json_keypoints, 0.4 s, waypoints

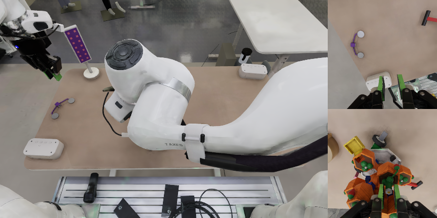R 324 82 196, 24 3 -97, -5 100 2, 21. L 435 403 283, 0 0 -100, -27 -96 0, 28. Camera -10 -1 721, 56 2 -83, 0 -100 -2
{"right": {"points": [294.8, 78.8, 312.8, 324.9, 61.7, 196.1, 323.0, 102.7, 196.8]}, "left": {"points": [435.3, 403.8, 403.0, 428.4, 380.2, 283.1, 441.3, 426.6, 282.9]}}

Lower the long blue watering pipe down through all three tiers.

{"right": {"points": [291.7, 78.7, 324.8, 322.1, 58.6, 208.1, 319.9, 105.9, 209.0]}, "left": {"points": [435.3, 403.7, 403.1, 428.5, 380.0, 283.2, 441.4, 426.5, 283.0]}}
